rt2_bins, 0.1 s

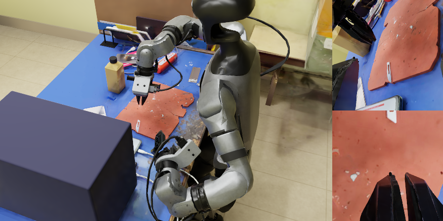R 262 4 56, 6 24 -97, 96 26 13, 5. L 112 159 85, 36 -92 -14, -58 -11 -81, 56. Camera -111 747 783, 26 -68 -68, -93 -36 0

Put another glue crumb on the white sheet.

0 124 126 126 121 130 145 201 128 128 128 128 128 128 79
